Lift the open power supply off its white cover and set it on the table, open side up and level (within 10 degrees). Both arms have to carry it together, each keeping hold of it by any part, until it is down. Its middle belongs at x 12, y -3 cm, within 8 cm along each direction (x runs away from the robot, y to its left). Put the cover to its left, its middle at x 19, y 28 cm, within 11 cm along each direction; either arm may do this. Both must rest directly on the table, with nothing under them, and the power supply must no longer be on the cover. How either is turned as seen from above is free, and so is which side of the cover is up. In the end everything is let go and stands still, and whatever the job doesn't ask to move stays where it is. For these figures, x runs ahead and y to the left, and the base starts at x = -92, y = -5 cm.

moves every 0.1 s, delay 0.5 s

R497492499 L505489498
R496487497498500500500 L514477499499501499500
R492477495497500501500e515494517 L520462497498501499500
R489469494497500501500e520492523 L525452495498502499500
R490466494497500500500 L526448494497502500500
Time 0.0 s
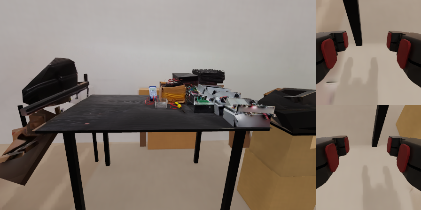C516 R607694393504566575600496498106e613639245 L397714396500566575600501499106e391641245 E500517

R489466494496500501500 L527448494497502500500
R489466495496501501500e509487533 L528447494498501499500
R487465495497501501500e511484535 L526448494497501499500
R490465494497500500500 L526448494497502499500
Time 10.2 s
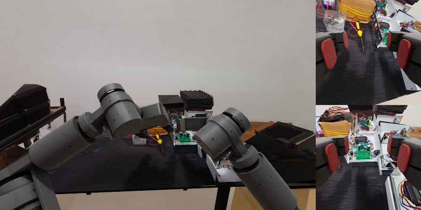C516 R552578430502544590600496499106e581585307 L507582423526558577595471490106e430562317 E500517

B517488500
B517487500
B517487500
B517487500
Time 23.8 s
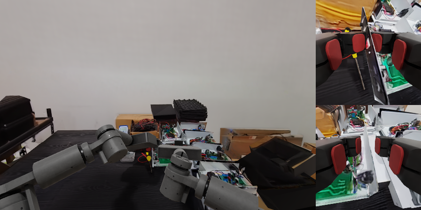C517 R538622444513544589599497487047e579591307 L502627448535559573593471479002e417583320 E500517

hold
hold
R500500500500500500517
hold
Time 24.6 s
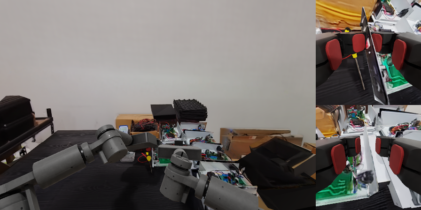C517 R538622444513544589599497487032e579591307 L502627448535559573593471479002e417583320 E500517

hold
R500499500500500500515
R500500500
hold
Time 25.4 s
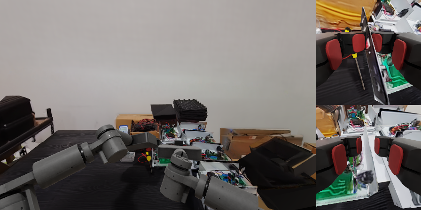C517 R538622444513544589599497487035e579591307 L502627448535559573593471479002e417583320 E500517

hold
R500500500500500500511
hold
R500499500500500500516
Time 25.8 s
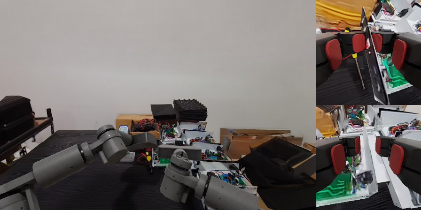C517 R538622445513544589599497487043e578591307 L502627448535559573593471479002e417583320 E500517

hold
R500500500500500500505
R500500500500500500513
hold
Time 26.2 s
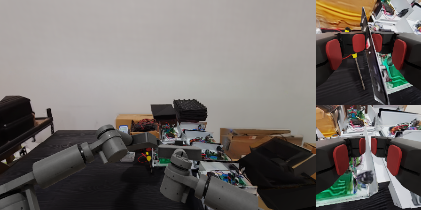C517 R538622445513544589599497487048e578591307 L502627448535559573593471479002e417583320 E500517

R500499500500500500516
hold
R500500500500500500506
R500500500500500500510
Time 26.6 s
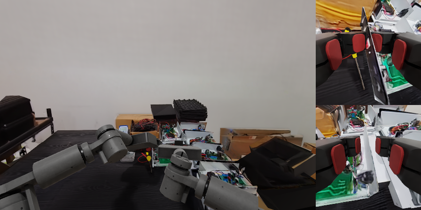C517 R538622445513544589599497487023e578591307 L502627448535559573593471479002e417583320 E500517

hold
R500499500500500500518
hold
R500500500500500500508
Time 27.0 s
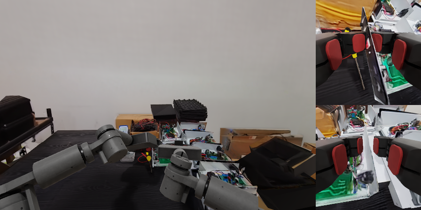C517 R538622445513544589599497487048e578591307 L502627448535559573593471479002e417583320 E500517

hold
hold
R500499500500500500519
hold
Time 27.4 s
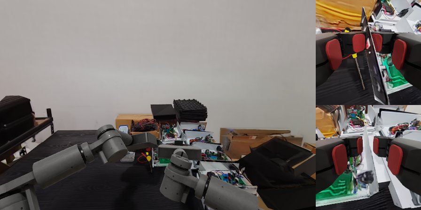C517 R538622445513544589599497487044e578591306 L502627448535559573593471479002e417583320 E500517

R500500500500500500509
hold
hold
R500499500500500500520
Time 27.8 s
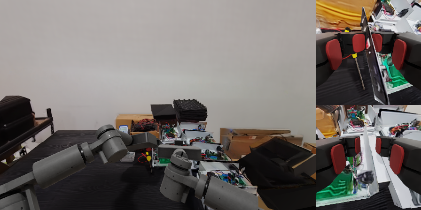C517 R538622445513544589599497487037e578591306 L502627448535559573593471479002e417583320 E500517

hold
R500500499500500500509
hold
hold
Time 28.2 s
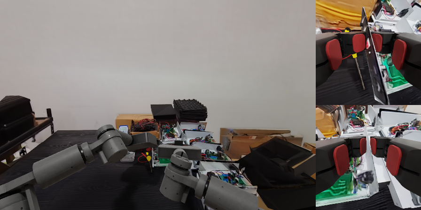C517 R538622445513544589599497487048e578591306 L502627448535559573593471479002e417583320 E500517

R500499500500500500518
hold
R500500500500500500510
hold
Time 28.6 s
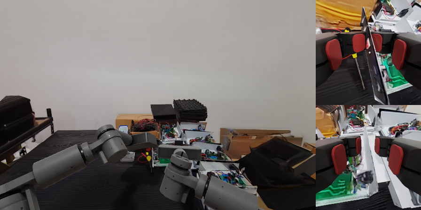C517 R538622444513544589599497487025e578591307 L502627448535559573593471479002e417583320 E500517

hold
R500499500500500500520
hold
R500500500500500500516
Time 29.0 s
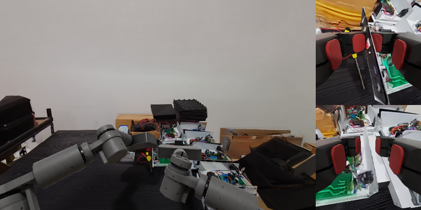C517 R538622444513544589599497487046e579591307 L502627448535559573593471479002e417583320 E500517

hold
hold
R500499500500500500510
hold
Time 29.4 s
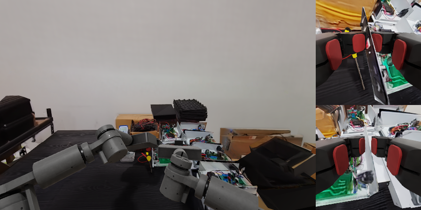C517 R538622444513544589599497487048e579591307 L502627448535559573593471479002e417583320 E500517

R499499500500500500517
hold
R500500500500500500507
R500500500500500500510
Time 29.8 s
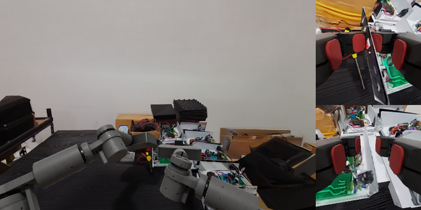C517 R538622444513544589599497487022e579591307 L502627448535559573593471479002e417583320 E500517

hold
R500499500500500500517
hold
R500500500500500500507
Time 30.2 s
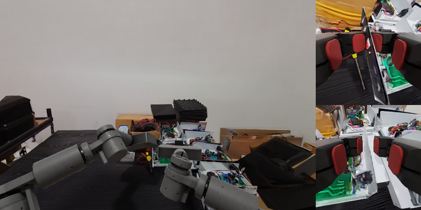C517 R538622444513544589599497487048e578591307 L502627448535559573593471479002e417583320 E500517

R500500500500500500506
hold
R500499500500500500516
hold
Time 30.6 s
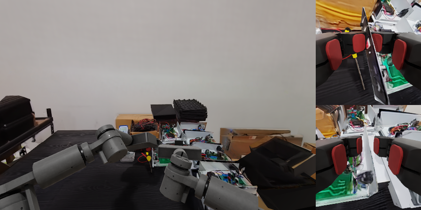C517 R538622444513544589599497487040e578591307 L502627448535559573593471479002e417583320 E500517

R500499500500500500509
hold
hold
R500500500500500500519
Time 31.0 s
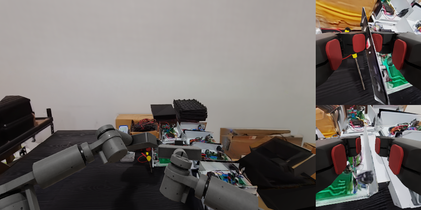C517 R538622444513544589599497487033e578591307 L502627448535559573593471479002e417583320 E500517

hold
R500499500500500500513
hold
hold
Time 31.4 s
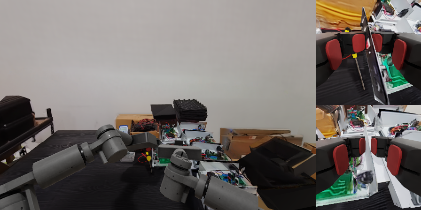C517 R538622444513544589599497487035e578591307 L502627448535559573593471479002e417583320 E500517

R500500500500500500518
hold
R500499500500500500513
hold
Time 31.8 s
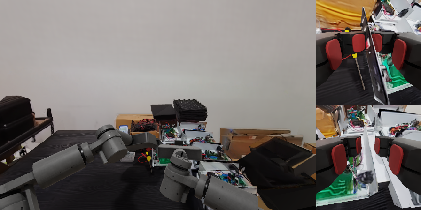C517 R538622444513544589599497487024e578591306 L502627448535559573593471479002e417583320 E500517

hold
R500500500500500500520
hold
R500499500500500500516
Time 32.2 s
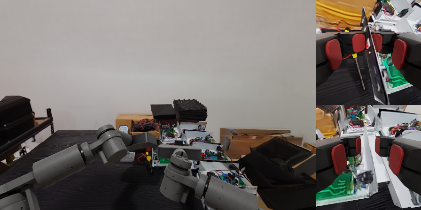C517 R538622444513544589599497487046e578591306 L502627448535559573593471479002e417583320 E500517

hold
hold
R499500500500500500513
hold
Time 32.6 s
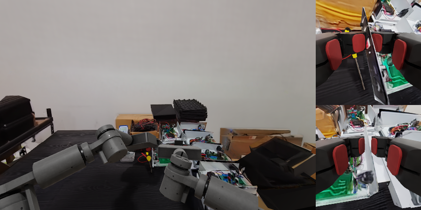C517 R538622444513544589599497487048e578591307 L502627448535559573593471479002e417583320 E500517

R500499500500500500515
hold
hold
R500499500500500500512
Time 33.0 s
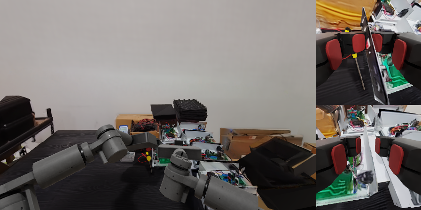C517 R539622444513544589599497487024e578591306 L502627448535559573593471479002e417583320 E500517

hold
R500500500500500500518
hold
R500499500500500500508
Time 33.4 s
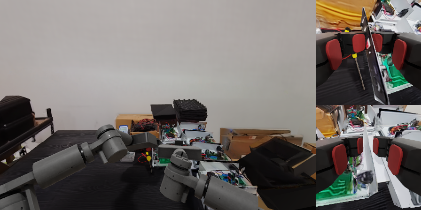C517 R538622444513544589599497487048e578591306 L502627448535559573593471479002e417583320 E500517

hold
hold
R500500500500500500516
hold
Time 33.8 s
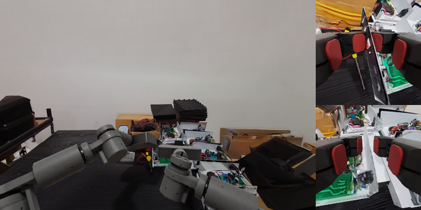C517 R538622444513544589599497487045e578591306 L502627448535559573593471479002e417583320 E500517

R500499500500500500510
hold
hold
R500500500500500500521
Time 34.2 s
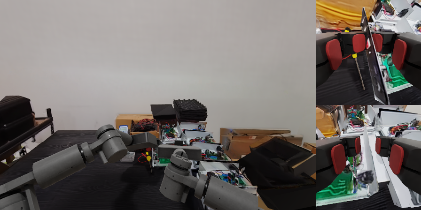C517 R538622444513544589599497487031e578591306 L502627448535559573593471479002e417583320 E500517

hold
R500500500500500500513
hold
hold
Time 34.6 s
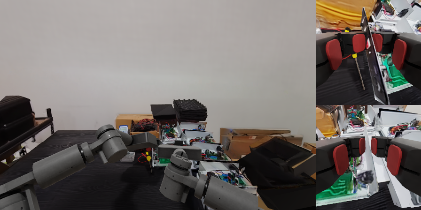C517 R538622444513544589599497487048e578591306 L502627448535559573593471479002e417583320 E500517

R500499500500500500515
hold
R500500500500500500515
hold
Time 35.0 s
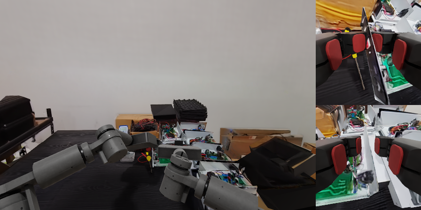C517 R538622444513544589599497487032e578591306 L502627448535559573593471479002e417583320 E500517

hold
R500499500500500500515
hold
R500500500500500500515
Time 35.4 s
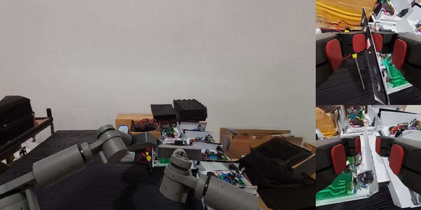C517 R538622444513544589599497487044e578591306 L502627448535559573593471479002e417583320 E500517

hold
hold
R500499500500500500519
R498501500500500500493 L499500500
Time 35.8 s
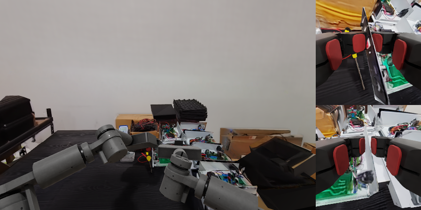C517 R538622444513544589599497487048e578591306 L502627448535559573593471479002e417583320 E500517

R497504500500500500513 L498500500
R497505500 L498499500
R497504499 L498499499
R497502499500500500519 L499499499
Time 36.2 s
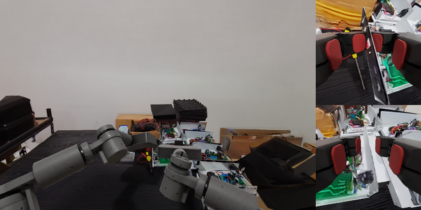C517 R538622444513544589599497487024e578591306 L502627448535559573593471479002e417583320 E500517

R498500500 L498500500
R498500500 L498500500
R497500500500500500473 L497500499
R497499500500500500460 L497500499
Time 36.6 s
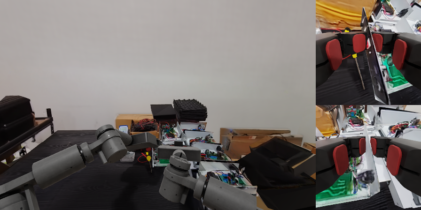C517 R538624445514544589599497486032e578590306 L502627447535559573593471478002e417584320 E500517

R497499500500499499495 L497500499
R496500501 L497499500
R498500501 L498499500
R498499501 L498499500
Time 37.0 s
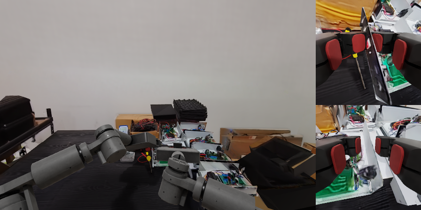C517 R537626444514545588599498486014e577590306 L502627447535559573593471479002e416584320 E500517

R498499502 L498499500
R498500502 L498499500
R498500502 L498499500
R498500502 L498499500
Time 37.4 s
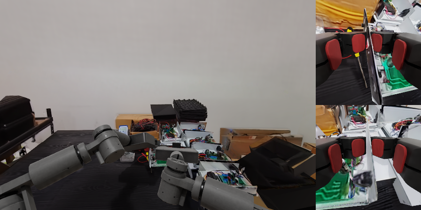C517 R535626444513545588599499486002e577588307 L500628447535559573593471479002e415585320 E500517

R499500502 L498499500
R498499503 L498499500
R499499503 L499499499
R499498503
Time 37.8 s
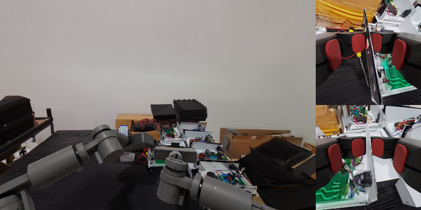C517 R534626445512545588599499487002e576586307 L499627447535559573593470480002e414585320 E500517

R499499503 L499499500
R499500502
R500498501
hold
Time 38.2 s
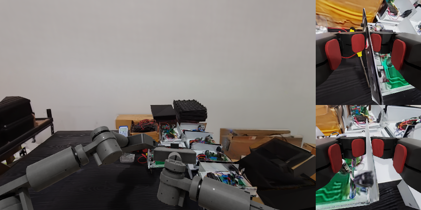C517 R533627446512545588599499487002e576585307 L498629447535559573593470480002e413586320 E500517

L500502500
L500502500
hold
hold
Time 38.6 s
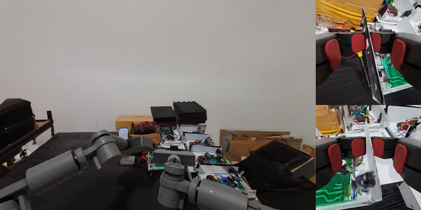C516 R527627445511545589599499487002e569582305 L491628446534559573593470480002e407584318 E500517

hold
hold
R498496499500500501498 L498496499
R497493498 L497492498500500501498
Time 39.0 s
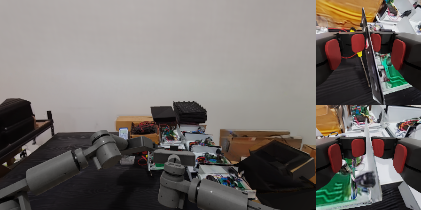C516 R527627445512545589599499488002e569582305 L491628445534559573593470480002e407584318 E500517

R494489495500499502498 L493487494500498502498
R491486493500497502498 L491484489500497503498
R483479486500493503498 L484476478499493503498
R478474481499490503498 L478470469499490503498
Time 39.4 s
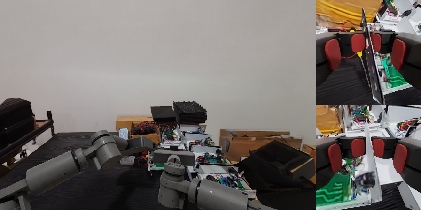C516 R527627445511545588599498488002e570582306 L491628445534559573593470480002e407584318 E500517

R477472479499489503498 L476467465500488503498e513500499
R476472478500489504498 L476468464500488503498e519498498
R487484487500494502498e509506501 L486482479500493502498
R497496497e499505498 L496494494
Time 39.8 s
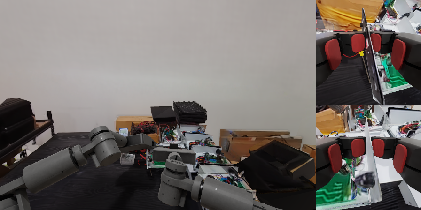C516 R522621441506546589600501493002e574583307 L487621440528561574595474485002e408583318 E500517

hold
hold
hold
hold
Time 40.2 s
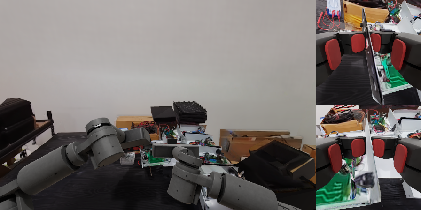C516 R514610434491545589600505508002e582584310 L479609428515561578597477498002e411581318 E500517

R497502497500499501498 L497502495500499499498
R494504493500498501498 L494504491500497499498
R493505492500497500498 L493506489499496500498
R493504493500497500498 L494506489500497500498
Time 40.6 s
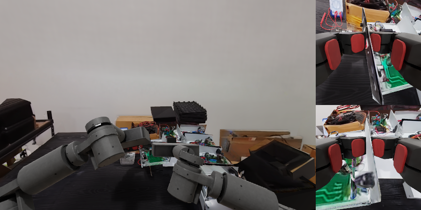C516 R513611434491546589600505507002e582586309 L479609428515561578598478499002e412582318 E500517

R493504493500497500498e500512495 L494504489500497500498
R493505493500497500498e499514494 L493505489500497500498
R493505493500497500498 L493505489500497500498e505511495
R492506492500497500498 L493506489500496499498e506512495
R492505492500497500498 L494506488500496499498
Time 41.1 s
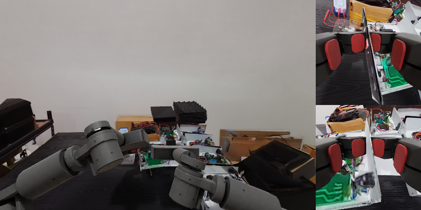C516 R511613431488546588599506511002e583588308 L477611423512561578597477502002e412584317 E500517

R493505492500496500498 L494505488500496499498
R492505492500496500498 L493505488500497500498
R494504494 L494504491500497500498
R493504494500498500498e499508495 L494505492
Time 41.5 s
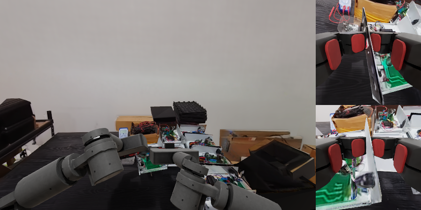C516 R508615428484546587599505515002e584592307 L474614419509561578597477507002e413588316 E500517

R492505494500497500498e500510495 L493506491500497499498
R491506494500497500498 L491506490500496500498
R490506493500497500498 L491507490500496500498
R490506493500497500498 L492506490500497500498e506512493
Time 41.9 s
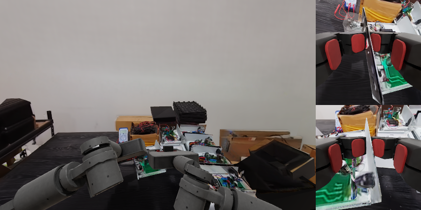C516 R505617425480546587598505519002e586595306 L471616414505561579597477511002e414591315 E500517

R491506493500497500498 L492506490500497499498e507512493
R491506493500496500498 L492507489500496500498
R492505495500497500498 L494505492500497500498
R491506496500498500498 L493505494500498500498
